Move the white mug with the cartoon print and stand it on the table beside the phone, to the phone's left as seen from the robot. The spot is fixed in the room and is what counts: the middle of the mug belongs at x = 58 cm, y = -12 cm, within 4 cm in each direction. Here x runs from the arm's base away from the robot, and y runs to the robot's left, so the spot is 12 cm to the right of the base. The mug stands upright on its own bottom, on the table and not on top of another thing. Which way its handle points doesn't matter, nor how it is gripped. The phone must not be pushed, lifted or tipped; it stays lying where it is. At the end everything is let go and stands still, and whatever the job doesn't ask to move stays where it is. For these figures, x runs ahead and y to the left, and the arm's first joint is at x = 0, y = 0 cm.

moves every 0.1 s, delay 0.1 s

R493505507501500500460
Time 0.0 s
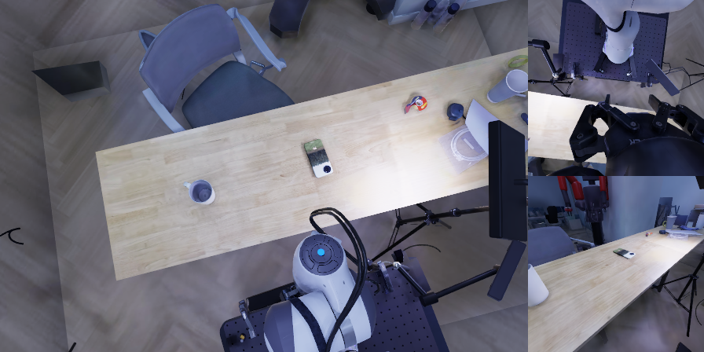C579 R534722218507596471409494459087e572641128

R486510514502501501460
R474520527503501502460
R463528536503502502470
R453535545503503502480
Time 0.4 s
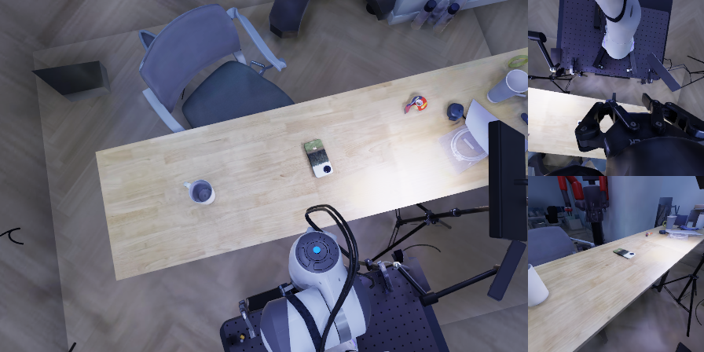C579 R530725223505597475409494458058e571639131

R448538550503504502491
R444539554503505502500
R443538557504505502500
R442538559504505503500
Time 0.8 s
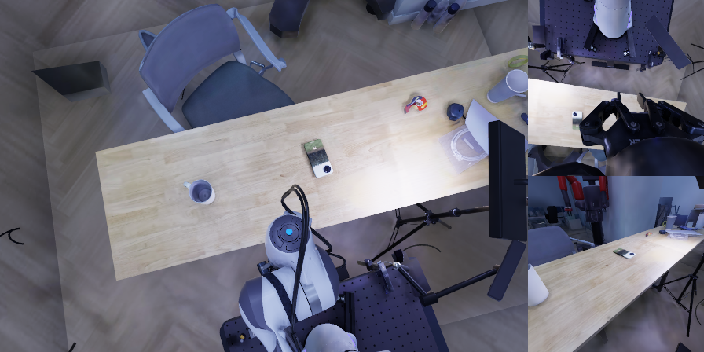C579 R519735234503598480409494459043e566634144

R441538559504504503500
R441538559503504503500
R441539559503504503500
R440539560504505503500
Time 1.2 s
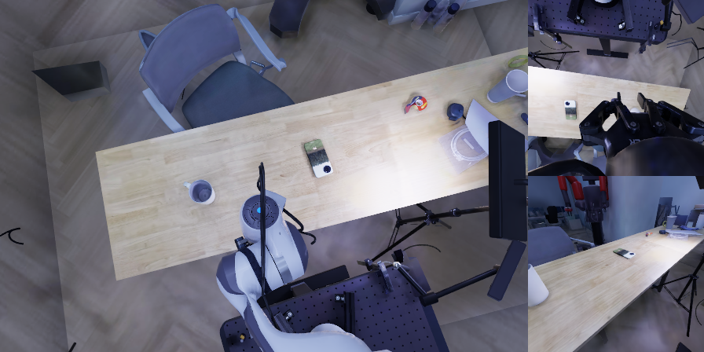C579 R503746250499599486408494461043e556630163

R440540561504505503500
R441541561504505503500
R442541561505504503500
R443542562505504503500
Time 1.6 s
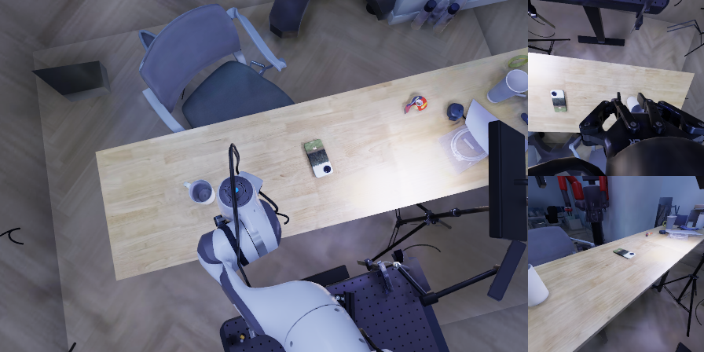C579 R485759267494600492407492465043e545634186

R444544562505504502500
R445547561504503501500
R446550560502502500500
R453551554
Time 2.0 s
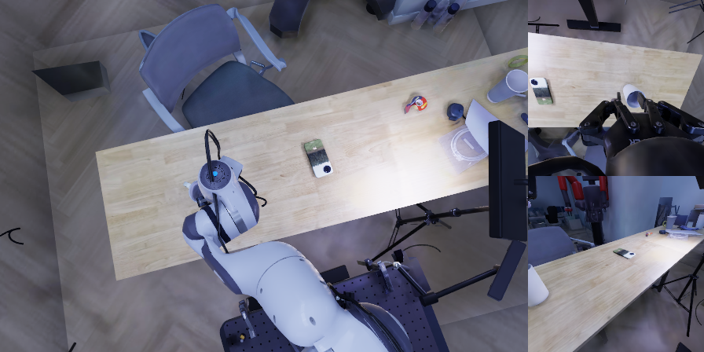C579 R470771282491600496406491467043e535643203

R460551549
R472543538
R481535529
R489520520
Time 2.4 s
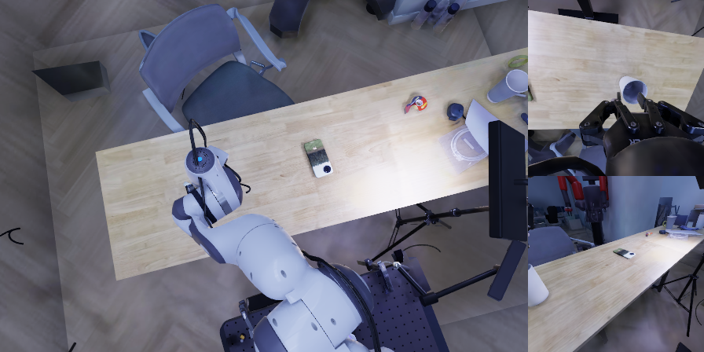C579 R459786293491599495406490467043e526656216

R494508515
R497500511
R498497509503501499500
R499497508
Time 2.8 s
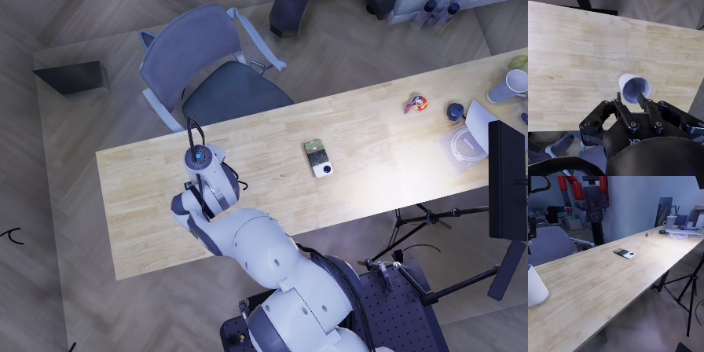C579 R457790295491599495406490467043e524660220

R499499506
R500500503
hold
hold
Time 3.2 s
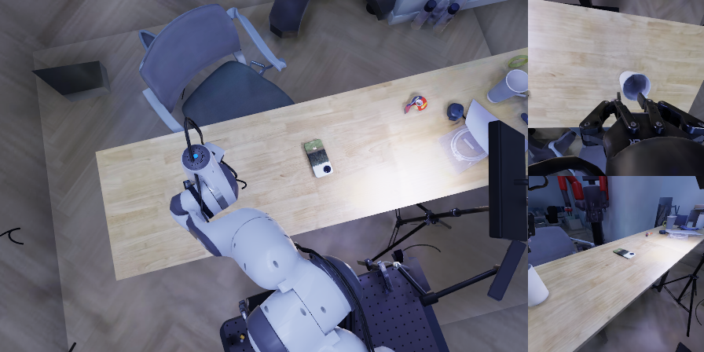C579 R457789297492600497406491468043e524660219

hold
hold
hold
hold
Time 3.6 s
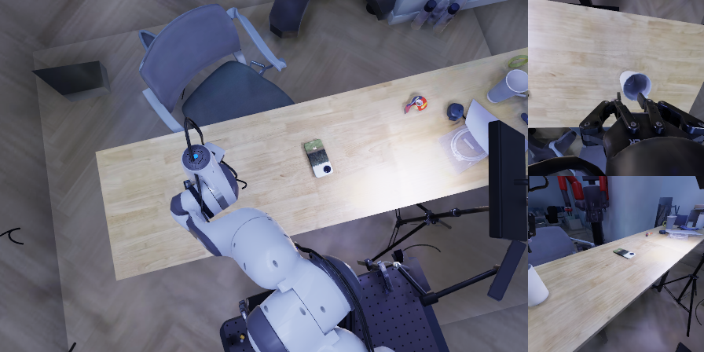C579 R457789297492600498406492468043e523660220

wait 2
R500507500
R501515499
R502528499
R503538499
R503542499
R503542499
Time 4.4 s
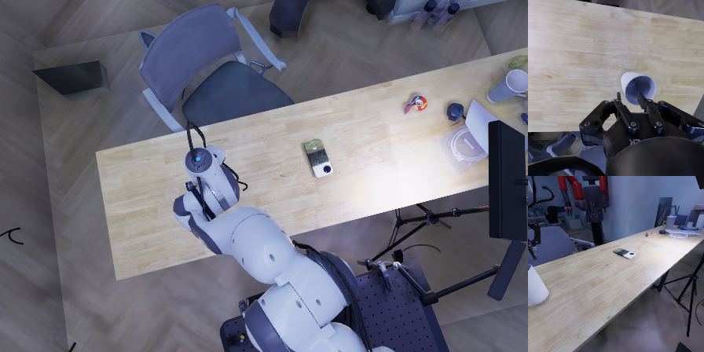C579 R458797297492600498406491468043e522664222

R502534500
R500525502
R499513503
R499505504
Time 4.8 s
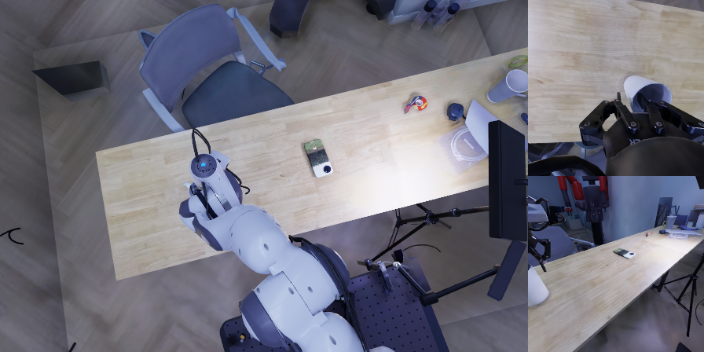C579 R459807296492600497406492468043e520669225

R499500503
R499498503
R500499502500499500460
R500499501500499500460
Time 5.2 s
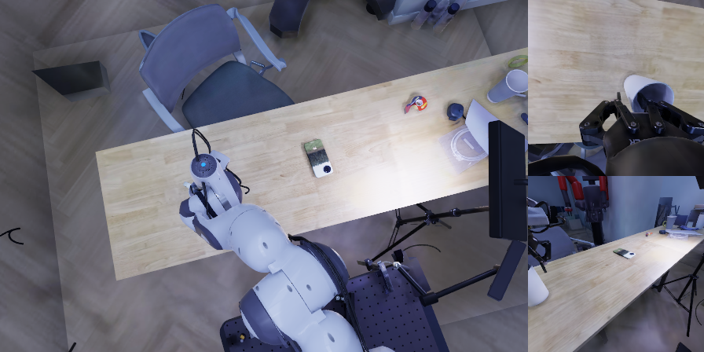C579 R458809296492600498406491468043e520670226

R500500500500499500460
R500500500499499500471
R500500500499499500481
R501500500499499500491
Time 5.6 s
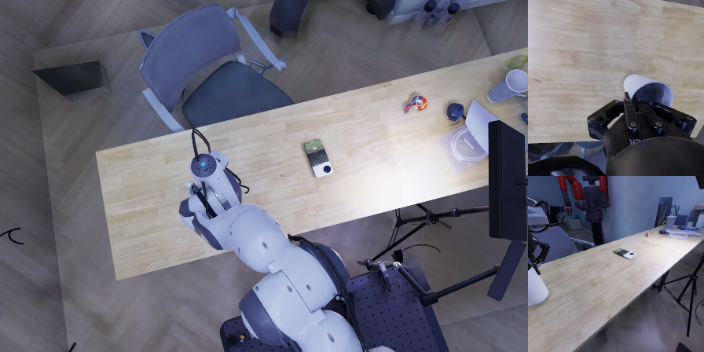C579 R458808296492600498406491468009e520670225

R501500500499499500491
R501500500499499500491
hold
hold
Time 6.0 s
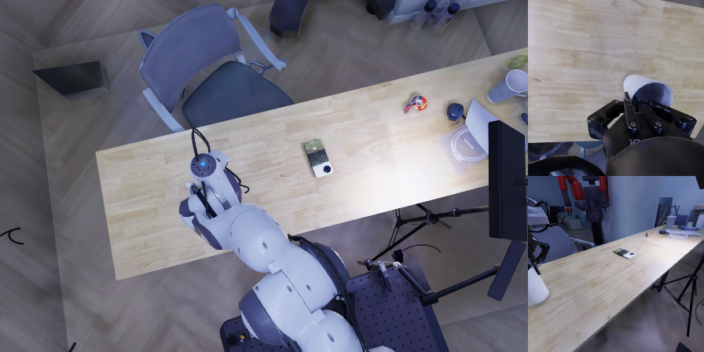C579 R458808297492600498406492467009e520670226

hold
hold
R501494499
R501489499
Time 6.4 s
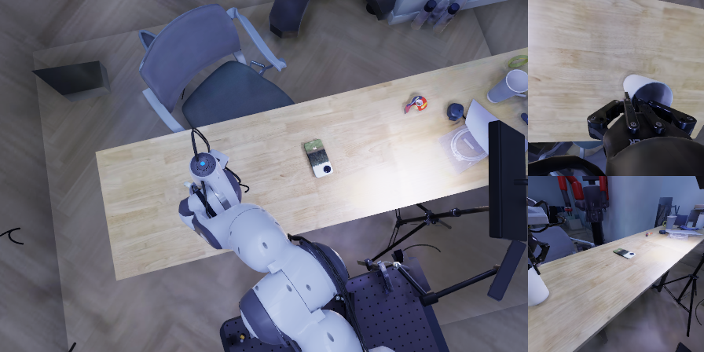C579 R458808297492600497406492467009e520670226

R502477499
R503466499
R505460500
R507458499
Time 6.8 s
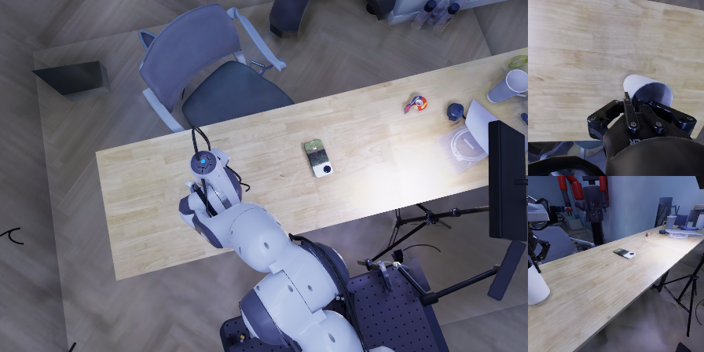C579 R459806297493600497406492467009e521669225

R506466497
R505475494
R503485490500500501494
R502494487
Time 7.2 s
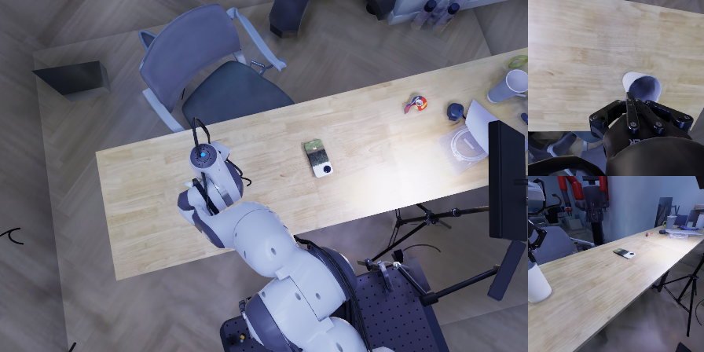C579 R460798300492600498406492467000e523665224

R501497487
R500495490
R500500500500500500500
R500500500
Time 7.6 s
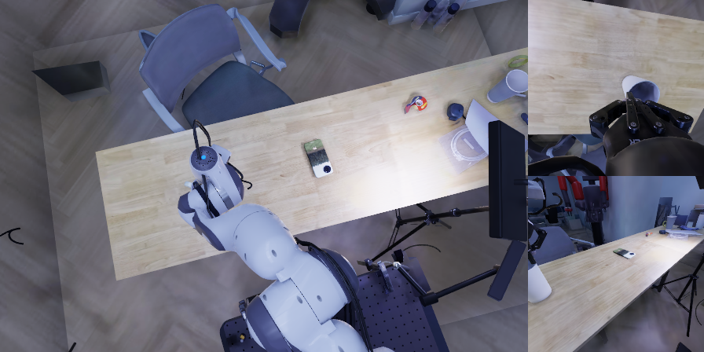C579 R461798297493600496406492467000e523664223

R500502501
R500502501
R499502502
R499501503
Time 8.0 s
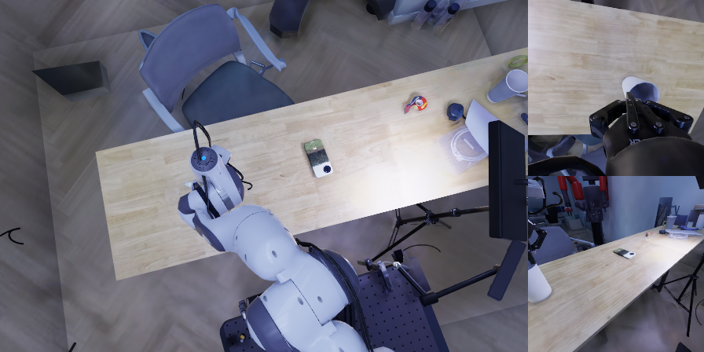C579 R461798297493600496406492467000e523663222

R499501503
R498499505500500500540
R498496506501500500540
R497495509501500501540
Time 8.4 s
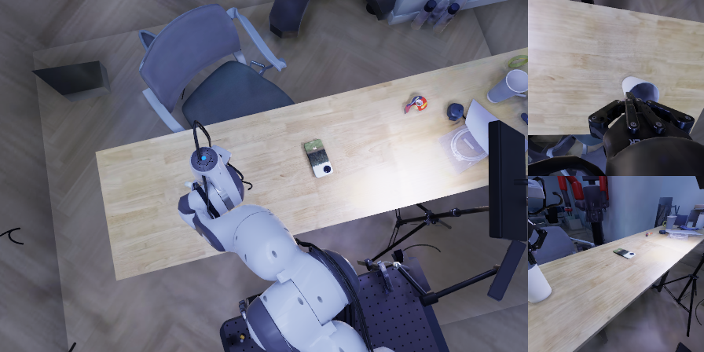C579 R461798297493600496406492467008e523663222

R496494511501501501530
R496496511501501501520
R497498511501501501511
R498508509
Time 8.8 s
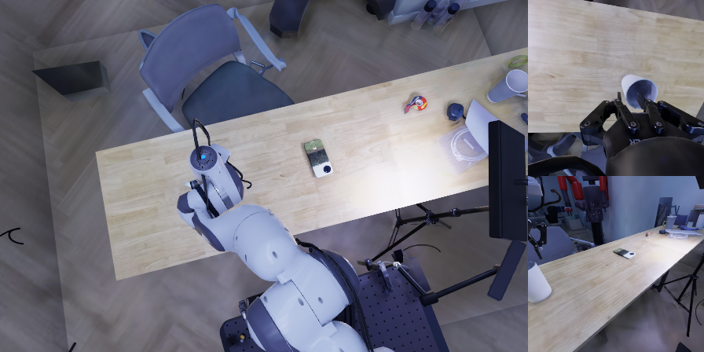C579 R460796298492600497406491467042e523663222

R499516508
R499528507
R499538507
R498539507
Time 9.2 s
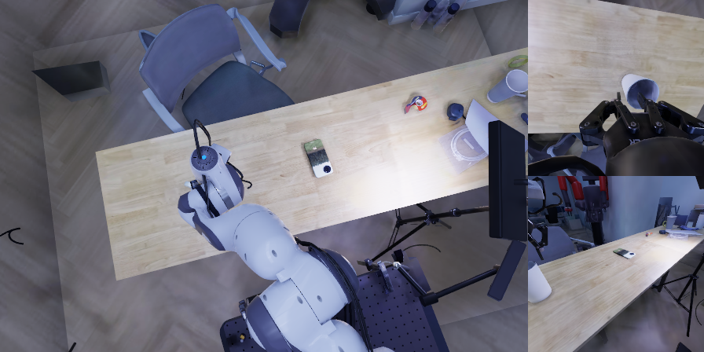C579 R461799298492600497406491468043e523664223

R497535508
R496524509
R496514510
R496508511
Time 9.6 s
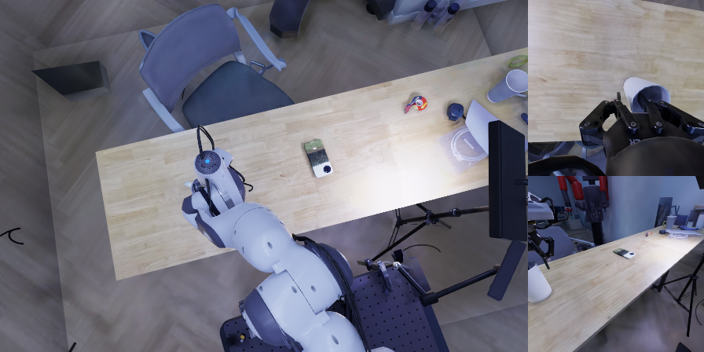C579 R461807297492600497406491468043e522669225

R496505510
R497506509501500500460
R497506508500500500460
R498507507500500499460
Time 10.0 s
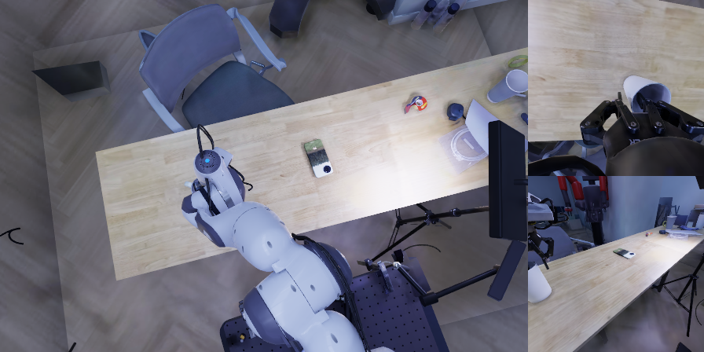C579 R461807298491600497406491468034e521669226

R498506505500500499470
R499504502500500499480
R500502500500500499490
R502502499499500499491
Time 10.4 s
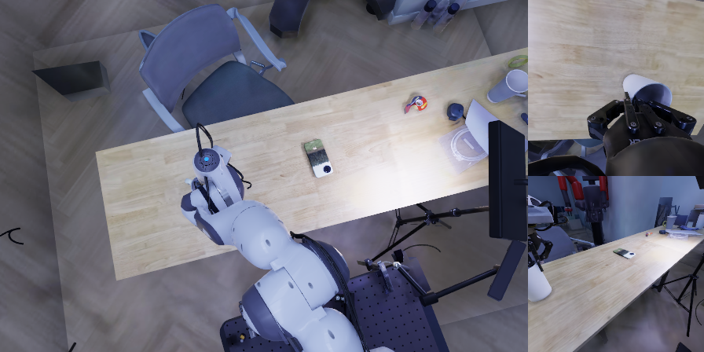C579 R460808300491600498406491468008e521671227

R502502499499500499491
R502502499499500499491
R502502498
R502502498
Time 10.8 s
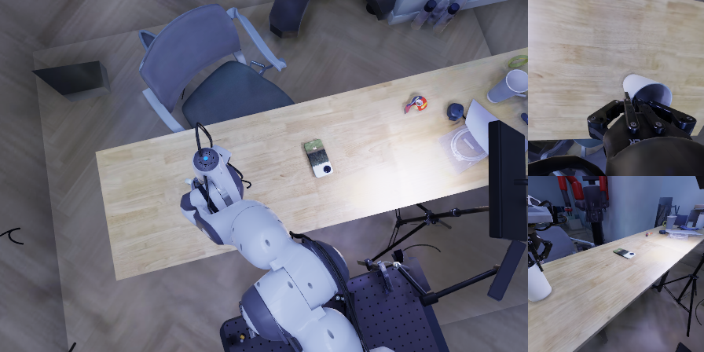C579 R459808300491600498406491468008e521671227

R502502498
R502502498
R502497498
R502491498
R504480498
R505468499
R508462499
R509457500
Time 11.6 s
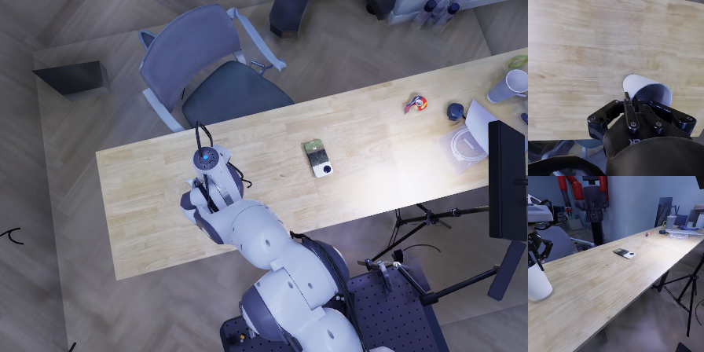C579 R461807301493600497406492468008e521671226

R507461499
R506468496
R505475494
R504480493
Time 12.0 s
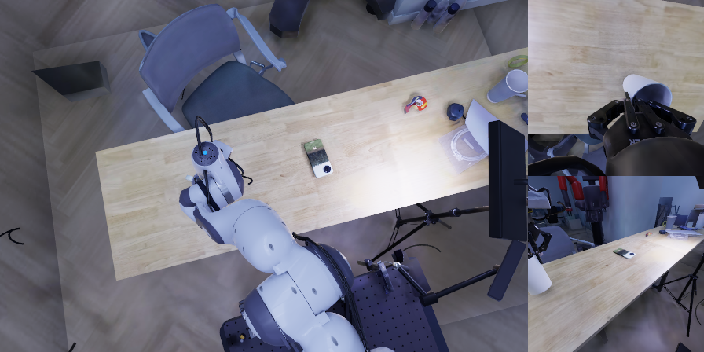C579 R462802302493600497405493468008e522668225

R504481493
R503481493
R502481494
R501483496
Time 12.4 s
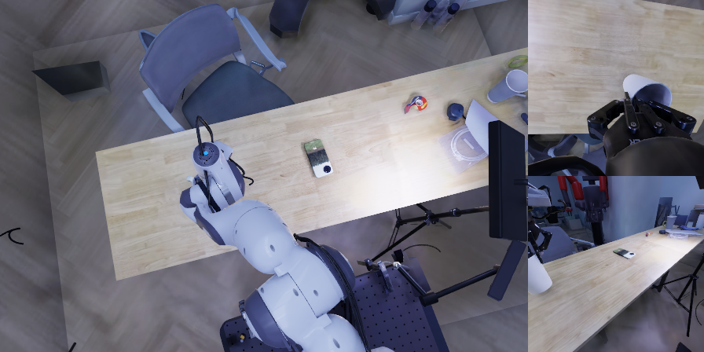C579 R462801301493600497406493468008e522667225

R499488497
R499495498
hold
R498504500
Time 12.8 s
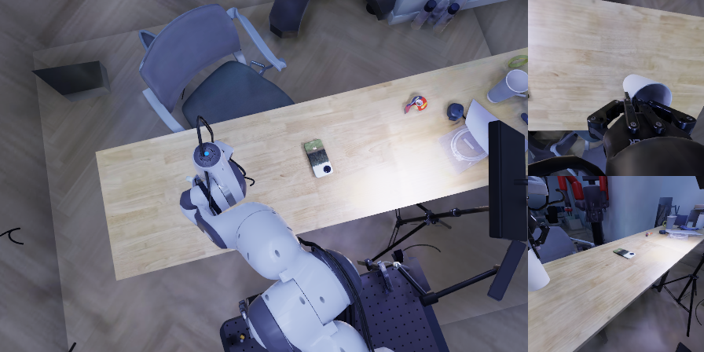C579 R463796300492600498406492468008e524663223

R498504502
R498503503
R498503504
R498503504
R497503504
R497503503
R497502504
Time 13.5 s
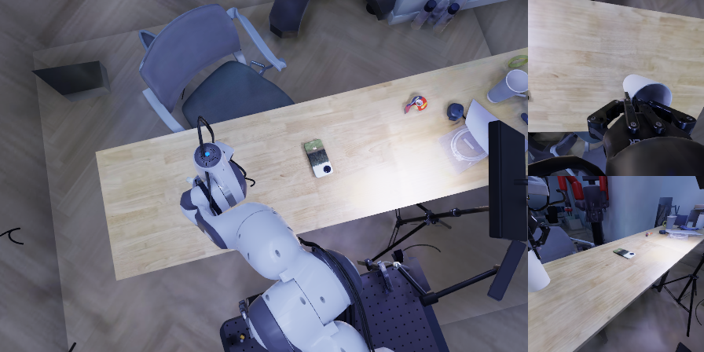C579 R463796299492600497406492468008e524663223

R497502504
R498501503
R498500502
hold
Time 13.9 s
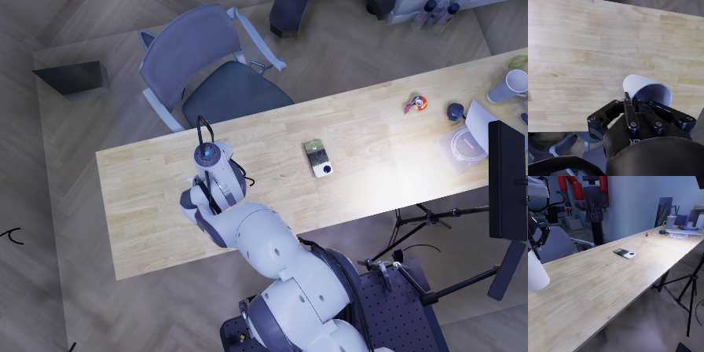C579 R463797300492600497406492468008e524664223

hold
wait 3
R511500501
R521500502
R535500505
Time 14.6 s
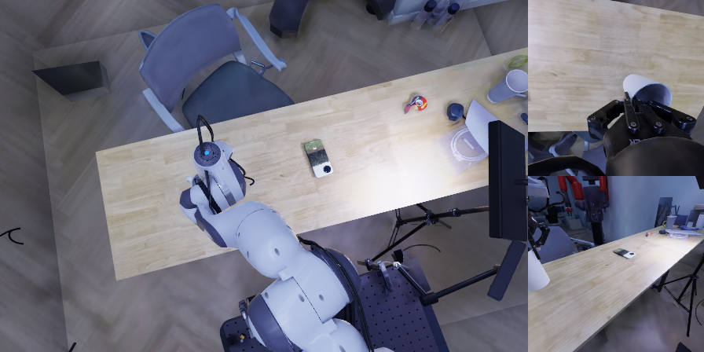C579 R463797301492600497406491468008e524664224

R547500505
R547498503
R549495501
R549492499
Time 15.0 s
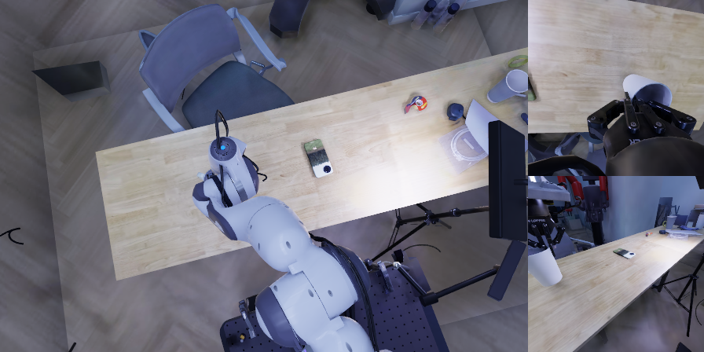C579 R472799304492600497406491468008e528664225

R550491498
R538491496
R539491496
R542492496
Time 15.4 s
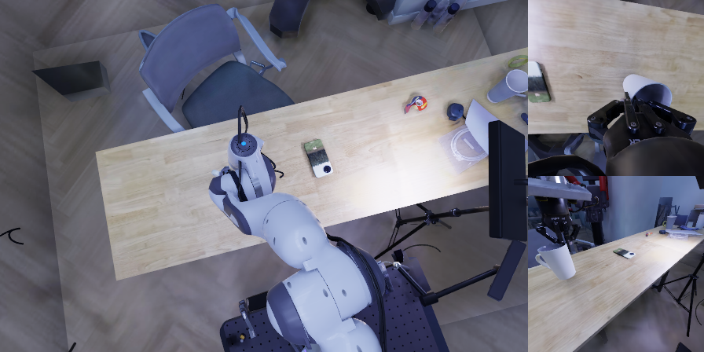C579 R486799307492600496406491468008e534661226

R548492498
R538492496
R540492497
R541492497
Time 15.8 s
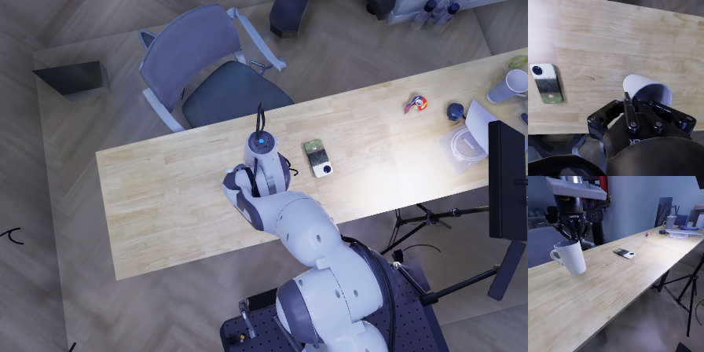C579 R498799309492600496406491468008e538660226

R547493498
R537493497
R540493497
R541492497
